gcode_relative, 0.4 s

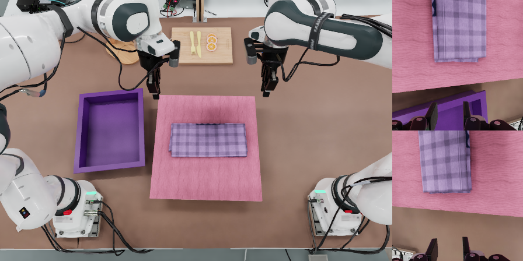R 337 -219 301, -43 0 -90, 90 -3 -43, 32. L 333 171 302, -43 0 -90, -90 1 43, 32. Camera -87 23 1038, 35 1 -94, -1 -100 -1

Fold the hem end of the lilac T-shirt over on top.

T1 G91 G1 X-0.2 Y0.6 Z0.5 A0.0 B0.0 C0.0 S32.3
T2 G91 G1 X0.1 Y0.2 Z0.5 A-0.1 B0.1 C0.0 S31.6
